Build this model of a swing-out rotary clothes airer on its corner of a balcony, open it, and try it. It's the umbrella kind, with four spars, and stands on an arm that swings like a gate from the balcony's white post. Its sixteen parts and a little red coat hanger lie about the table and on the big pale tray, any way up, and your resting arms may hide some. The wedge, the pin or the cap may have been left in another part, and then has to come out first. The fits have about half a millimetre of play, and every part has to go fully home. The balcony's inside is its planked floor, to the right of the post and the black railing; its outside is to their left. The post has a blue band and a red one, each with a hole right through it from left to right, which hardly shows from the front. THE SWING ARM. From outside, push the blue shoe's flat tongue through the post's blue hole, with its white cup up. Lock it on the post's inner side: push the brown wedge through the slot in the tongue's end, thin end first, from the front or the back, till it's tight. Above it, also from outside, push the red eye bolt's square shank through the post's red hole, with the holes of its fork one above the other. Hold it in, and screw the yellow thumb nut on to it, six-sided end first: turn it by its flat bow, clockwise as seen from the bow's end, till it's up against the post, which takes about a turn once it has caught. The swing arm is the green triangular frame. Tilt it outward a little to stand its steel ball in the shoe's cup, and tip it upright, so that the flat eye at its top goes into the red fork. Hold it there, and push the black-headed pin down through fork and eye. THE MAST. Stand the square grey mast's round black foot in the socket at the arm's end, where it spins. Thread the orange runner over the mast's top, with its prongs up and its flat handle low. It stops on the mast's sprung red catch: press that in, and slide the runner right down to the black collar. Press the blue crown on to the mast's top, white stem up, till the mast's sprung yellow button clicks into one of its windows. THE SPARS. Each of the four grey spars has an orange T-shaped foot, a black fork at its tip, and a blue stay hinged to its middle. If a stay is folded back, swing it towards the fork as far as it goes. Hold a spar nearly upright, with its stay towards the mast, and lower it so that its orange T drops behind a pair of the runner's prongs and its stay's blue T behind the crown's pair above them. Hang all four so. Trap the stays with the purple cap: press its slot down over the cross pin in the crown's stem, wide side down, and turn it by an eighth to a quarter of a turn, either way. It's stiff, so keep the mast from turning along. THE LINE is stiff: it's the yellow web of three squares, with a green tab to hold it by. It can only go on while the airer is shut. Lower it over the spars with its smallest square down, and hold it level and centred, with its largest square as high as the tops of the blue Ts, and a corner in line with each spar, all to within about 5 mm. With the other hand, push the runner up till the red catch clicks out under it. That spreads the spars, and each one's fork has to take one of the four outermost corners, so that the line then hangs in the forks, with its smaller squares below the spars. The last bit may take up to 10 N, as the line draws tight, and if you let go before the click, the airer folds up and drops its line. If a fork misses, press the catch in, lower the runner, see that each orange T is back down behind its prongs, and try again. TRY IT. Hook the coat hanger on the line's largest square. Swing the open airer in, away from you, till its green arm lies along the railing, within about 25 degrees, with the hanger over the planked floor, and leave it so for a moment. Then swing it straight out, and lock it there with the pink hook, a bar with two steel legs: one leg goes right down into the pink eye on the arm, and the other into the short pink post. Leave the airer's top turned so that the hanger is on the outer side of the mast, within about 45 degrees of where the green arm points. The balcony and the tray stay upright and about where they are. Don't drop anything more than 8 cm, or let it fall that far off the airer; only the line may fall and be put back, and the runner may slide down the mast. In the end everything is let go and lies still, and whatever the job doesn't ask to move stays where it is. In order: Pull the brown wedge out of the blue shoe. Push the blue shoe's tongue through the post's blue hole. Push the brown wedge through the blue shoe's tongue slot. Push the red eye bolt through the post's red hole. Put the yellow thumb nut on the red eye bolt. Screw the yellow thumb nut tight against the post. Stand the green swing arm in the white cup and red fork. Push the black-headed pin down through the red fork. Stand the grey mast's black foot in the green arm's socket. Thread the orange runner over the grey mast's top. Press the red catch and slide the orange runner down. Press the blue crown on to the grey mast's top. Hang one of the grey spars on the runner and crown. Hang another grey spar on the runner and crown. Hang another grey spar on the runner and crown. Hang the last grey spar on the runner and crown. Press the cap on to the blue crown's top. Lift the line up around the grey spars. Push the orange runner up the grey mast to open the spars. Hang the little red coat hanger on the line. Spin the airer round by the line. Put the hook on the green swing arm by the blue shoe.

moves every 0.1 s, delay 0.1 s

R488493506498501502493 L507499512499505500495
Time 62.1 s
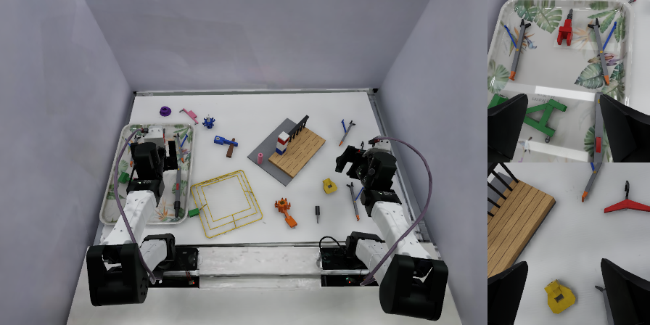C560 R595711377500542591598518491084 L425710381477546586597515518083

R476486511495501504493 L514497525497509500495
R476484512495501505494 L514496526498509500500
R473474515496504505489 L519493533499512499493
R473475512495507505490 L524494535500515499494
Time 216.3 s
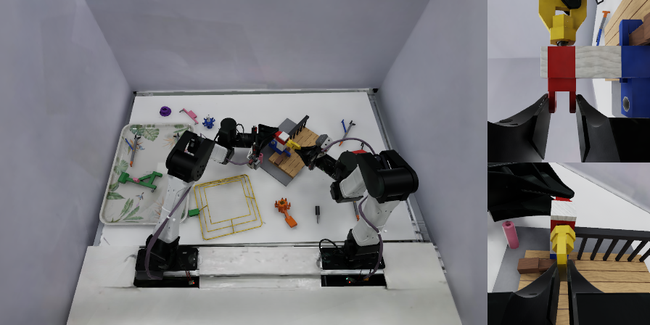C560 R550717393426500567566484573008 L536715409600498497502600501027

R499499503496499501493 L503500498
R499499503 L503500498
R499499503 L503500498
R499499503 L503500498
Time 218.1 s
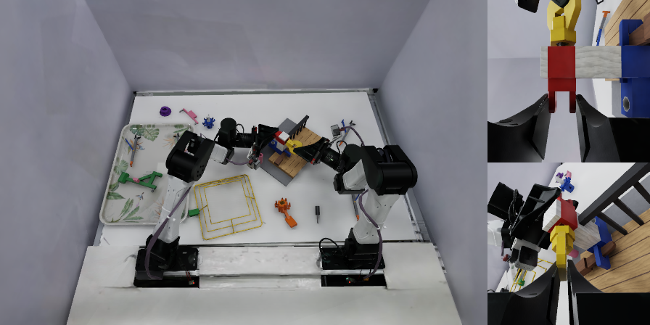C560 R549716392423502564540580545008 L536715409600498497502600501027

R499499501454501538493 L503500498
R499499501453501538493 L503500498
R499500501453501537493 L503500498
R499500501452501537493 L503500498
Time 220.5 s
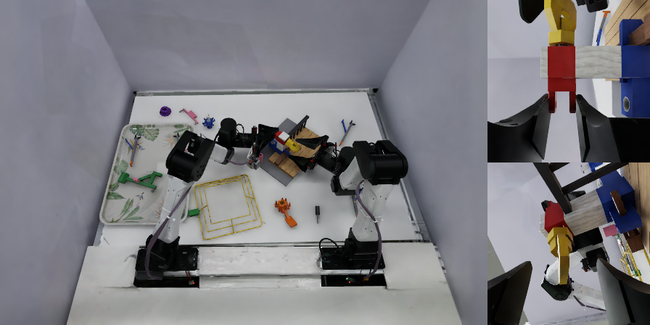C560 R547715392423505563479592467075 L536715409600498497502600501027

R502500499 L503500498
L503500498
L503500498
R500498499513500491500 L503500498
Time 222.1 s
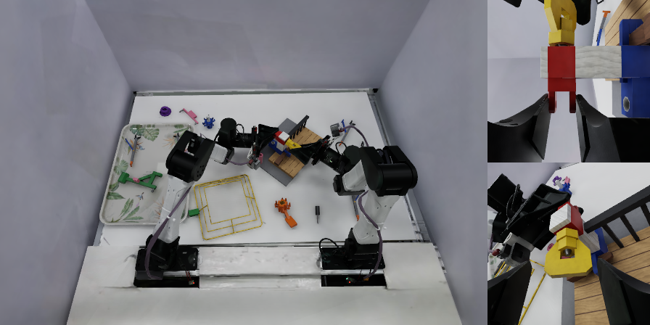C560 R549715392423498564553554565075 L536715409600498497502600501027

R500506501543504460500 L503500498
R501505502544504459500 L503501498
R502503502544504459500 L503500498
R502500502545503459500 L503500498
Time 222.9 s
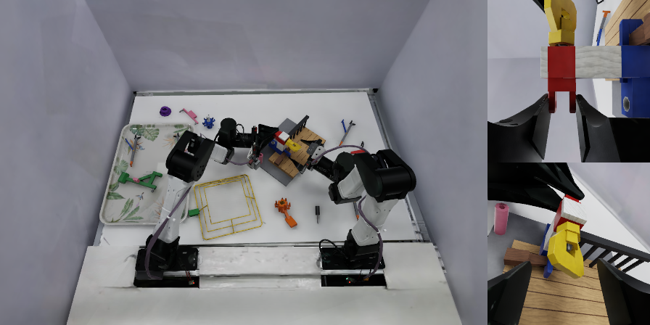C560 R549718393423503564554448567075 L536715409600498497502600501027

R502493501546500458500 L503500498
R502494500534501469500 L503500498
R501496500521501481500 L503500498
R500498499511501491500 L503500498
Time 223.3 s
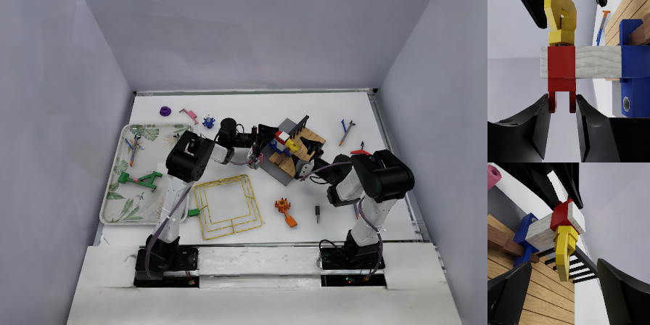C560 R550716394423504564528412539075 L536715409600498497502600501027

R500500499505501496500 L503500498
R499501498502501498500 L503500498
R499503498 L503500498
R499503498 L503500498
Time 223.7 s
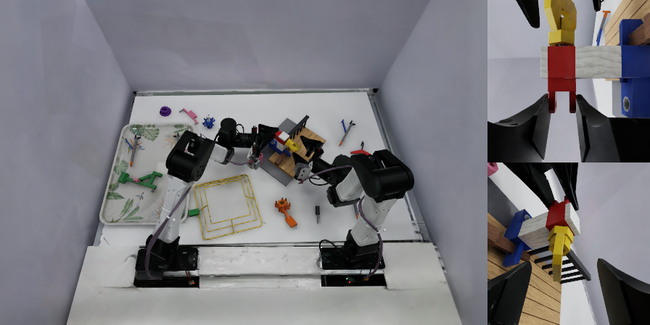C560 R550715395424504565522408532075 L536715409600498497502600501027

R499502498 L503500498
L503500498
L503500498
L503500498
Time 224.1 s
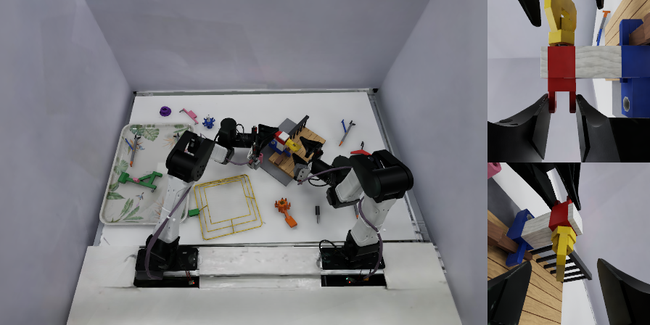C560 R550716394424504565522408532075 L536715409600498497502600501027

L503500498
L503500498
R500500500499500501460 L503501498
R500500500499500501460 L503500498
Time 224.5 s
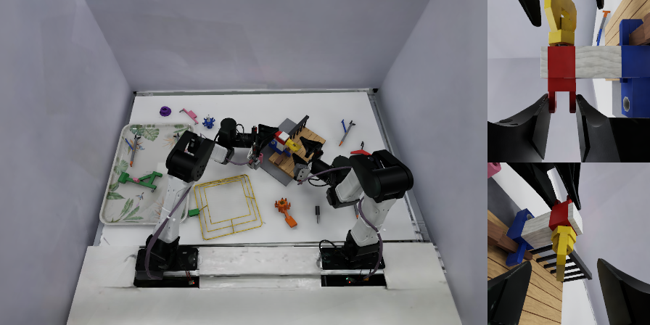C560 R550716394424504565522408532070 L536715409600498497502600501027

R500500500499500500460 L503500498
R500500500499500500463 L503501498
R500500500499500500467 L503500498
R500500500500500500484 L503500498
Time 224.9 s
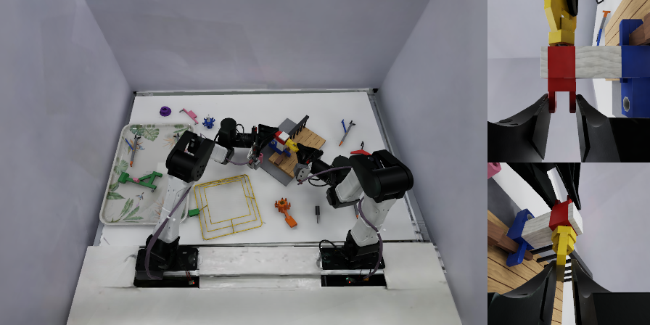C560 R550716394424504565523408532012 L536715409600498497502600501027

R500500500500500500493 L503500498
R500500500500500500493 L503500498
R500500500500500500493 L503500498
L503500498
L503500498
L503500498
L503500498
L503500498
L503500498
L503500498
L503500498
L503500498
L503500498
L503500498
L503500498
L503500498
R499500500489502511493 L503500498
R498500500477503523493 L503500498
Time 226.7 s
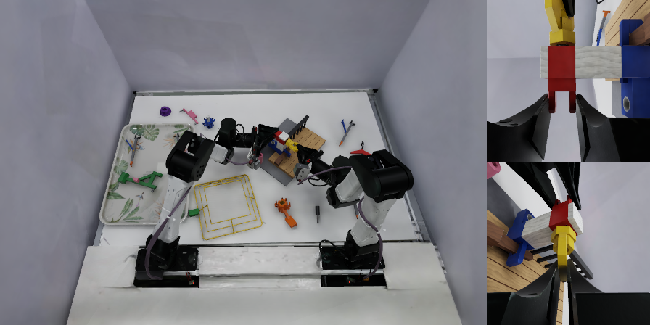C560 R550716394424504565523409533008 L536715409600498497502600501027

R498497501468503532493 L503500498
R499493501462502537493 L503500498
R499495502459501538493 L503500498
R498498503457499539493 L502500498
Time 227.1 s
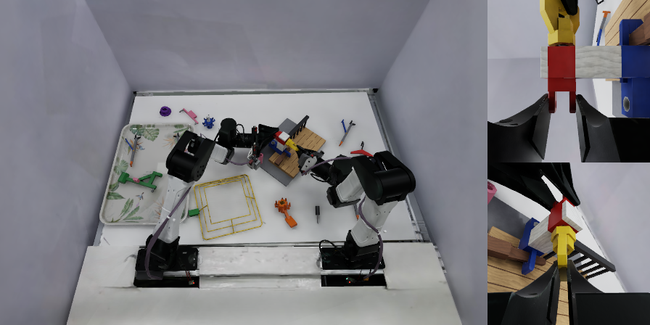C560 R550716394426503568546429553008 L536715409600498497502600501027

R497499503456498540493 L502500499
R497498503456497540493 L502500499
R497498503456497540493 L502500499
R497498503456498540493 L502500499
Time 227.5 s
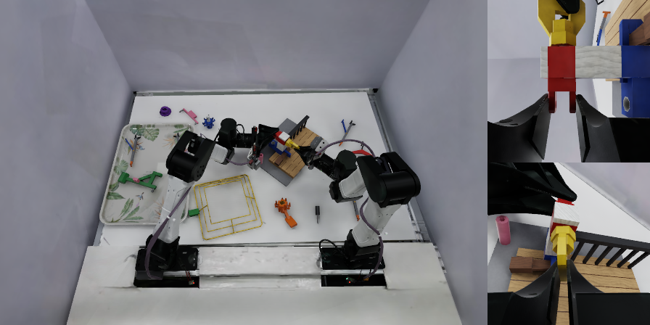C560 R549717393425503567564476573008 L536715409600498497502600501027

R497498503456498540493 L502500499
R497499503456498540493 L502500499
R497499502456497540493 L502500499
R498499502456497539493 L502500499
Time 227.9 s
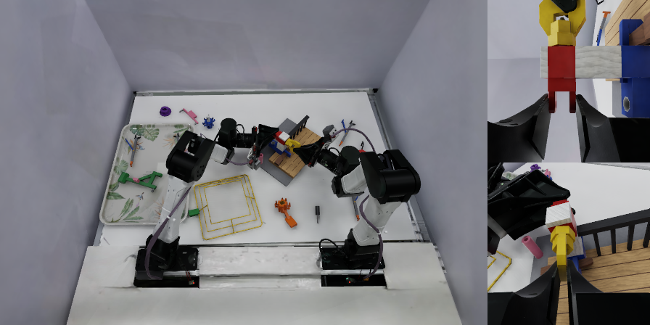C560 R549717393425502566563530571008 L536715409600498497502600501027

R499499503457498539493 L502500499
R499499502457498539493 L502500499
R499499502456498538493 L502500499
R499499502455498538493 L502500499
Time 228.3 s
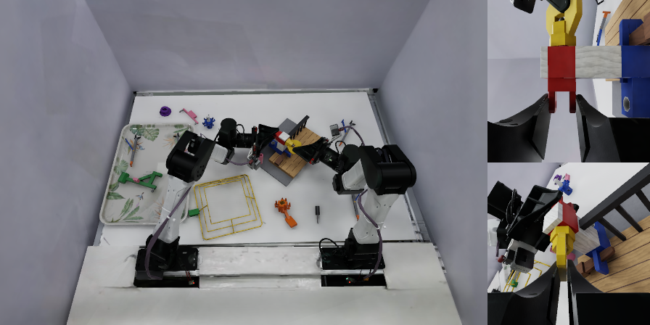C560 R548716393424501565543576549008 L536715409600498497502600501027

R499499502455498537493 L502500499
R500499502455498537493 L502501499
R499499502454499536493 L502500499
R499499502454499535493 L502500499
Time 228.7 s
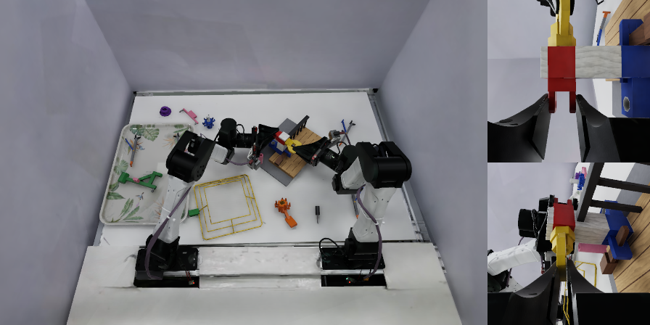C560 R548716393424502565512599511008 L536715409600498497502600501027

R499499502452499533493 L502500499
R499499503449500532493 L502501499
R499498503459500524493 L502500499
R499498503470499517492 L502500499
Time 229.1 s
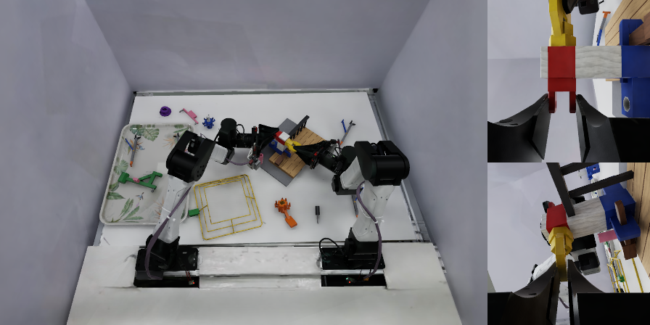C560 R548715393424506564485595473009 L536715409600498497502600501027

R499497503480499511492 L502501499
R499497503485500509491 L502500499
R499497503488500508491 L502500499
R499497503489500507491 L502500499
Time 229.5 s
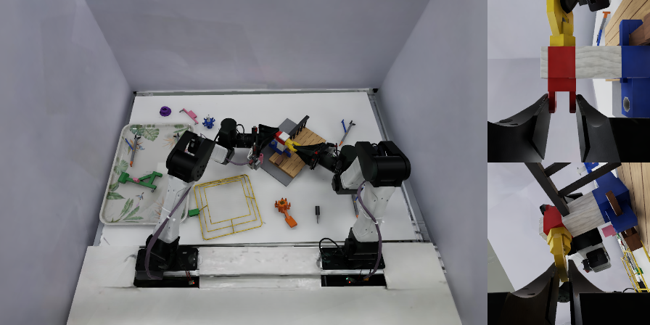C560 R548715393423509563479590462010 L536715409600498497502600501027

R499497503490500506491 L502500499
R499497503492500505491 L502501499
R499497503493500505491 L502501499
R499497503495500505490 L502501499
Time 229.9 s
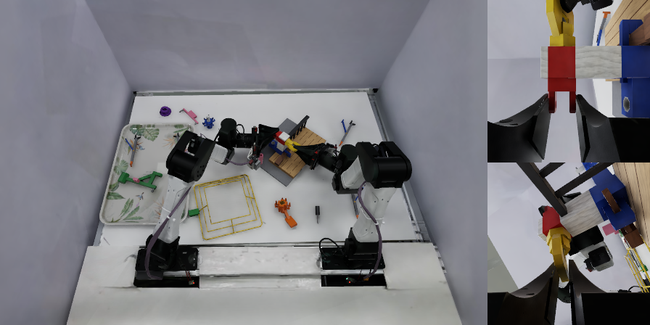C560 R548715393423511563478588458011 L536715409600498497502600501027

R499497503495500505490 L502500499
R499497503495500505490
R499496503496500505490
R499496503496500505530 L502501499500500501516
R499496503496500504530 L502500499500500501516
R499496503498500503526 L502501499499500501515
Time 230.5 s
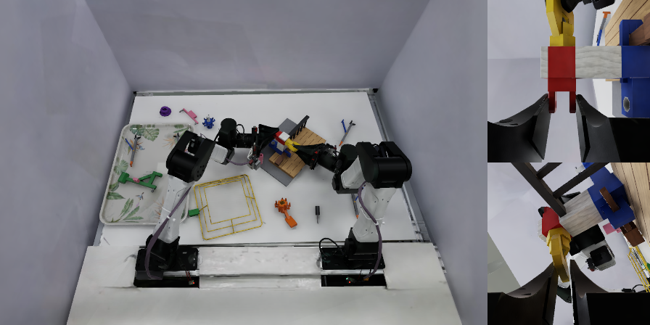C560 R548715393423512562475585453025 L537715407600498494502600502033

R501497500503500500500 L492502511498495501500
R502497499506500498500 L490504512497496501500
R502497499507500497500 L490504512497496501500
R501497499507499497500 L491504511497496501500
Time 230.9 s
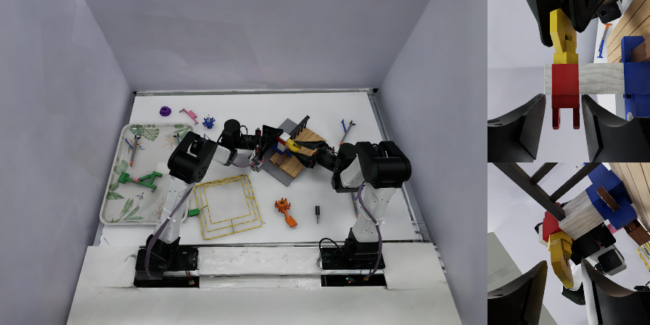C560 R547715394422512562472581448039 L539714405600498492503600503042

R511495489510500494500 L476502514498496501500
R521493479513500492500 L462501516499495501500
R529491468513500490500 L452500516497495501500
R533489463512500490500 L445499519497494501500
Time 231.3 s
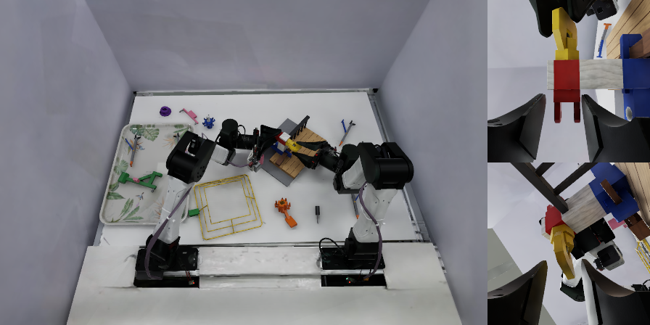C560 R550713391423511563472583451039 L535714405600498492502600502042

R523492468510498491500 L456500516497495501500
R512497475510496485500 L475496519492493502500
R505505482509496480500 L490493525485490504500
R503507484510496475507 L497495528478488506500
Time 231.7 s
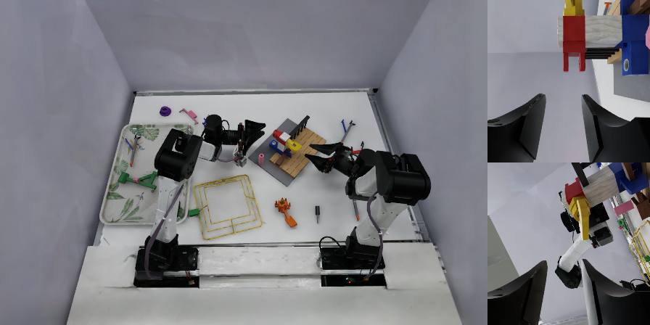C560 R559707385425508565478590463039 L523711410600498497502600500042

R504509485510497472507 L498495535475484507500
R506513487509498471508 L497498535473482508500
R507515490509499471500 L495503533471481509500
R509514493509500470506 L493507529469481510500
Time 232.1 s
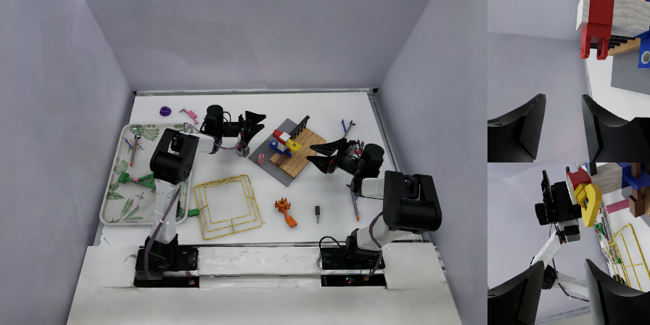C560 R559703381425515564500597476047 L523707417600503506498598482042

R510514494509500470500 L491508527469481510500
R510512494510500469506 L488507523470480510500
R511512493510500469500 L487507520471480511500
R511512492510500469506 L484506515471480511500
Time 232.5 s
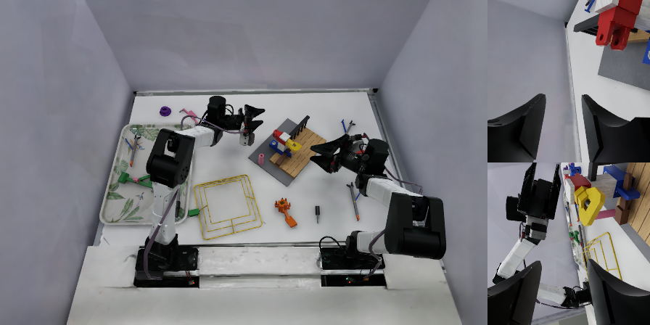C560 R560701379430524567523597489054 L522706422598513517495591458042

R511512492510500469500 L483505513472480511500
R510511492510500468506 L480505508472480512500
R509510492510499468500 L478505505473479512500
R510509492510499468506 L476505500473479513505
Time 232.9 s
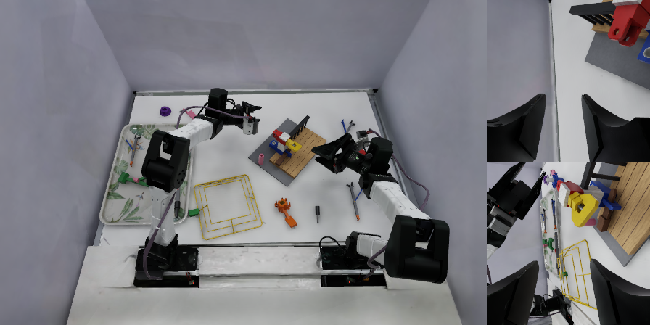C560 R562700377438532571545589500060 L518704424593527526495578438042

R511508493511499468500 L474505497474479514505
R512507493511499468506 L472503493474479514505
R512506493511499467500 L469502489475479514500
R513504494511500467506 L467502483475479515500
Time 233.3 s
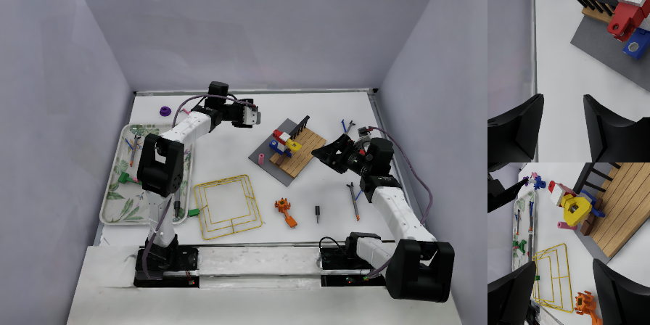C560 R564699375446536576565575511066 L513702421585542532499562422046

R513503495511500467500 L465501480475479516500
R514503495511500467505 L463498476476480516500
R515503496511500467500 L461498473477480517500
R516503496511500468505 L458498468478480517500
